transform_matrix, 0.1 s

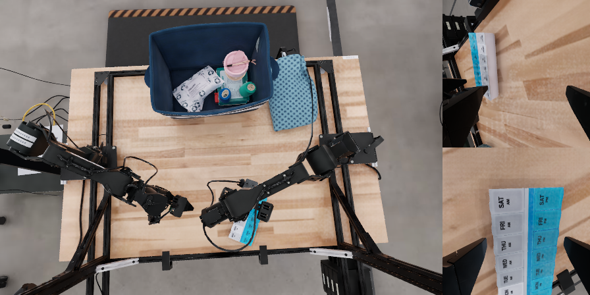R -197 -98 70, -10 -24 -96, -39 -88 26, 79. L -180 130 108, -28 -64 -71, 28 65 -70, 79. Camera -167 -6 1041, 19 -1 -98, -6 -100 0
right matrix: 0.915 -0.390 -0.102 -0.197 -0.403 -0.882 -0.245 -0.098 0.005 0.265 -0.964 0.070; gripper: 0.079
left matrix: -0.916 0.282 -0.284 -0.180 0.401 0.654 -0.642 0.130 0.004 -0.702 -0.712 0.108; gripper: 0.079

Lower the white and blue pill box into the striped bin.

right matrix: 0.919 -0.382 -0.096 -0.198 -0.394 -0.886 -0.246 -0.099 0.009 0.264 -0.965 0.069; gripper: 0.080
left matrix: -0.916 0.282 -0.284 -0.180 0.401 0.653 -0.643 0.130 0.004 -0.703 -0.712 0.108; gripper: 0.080
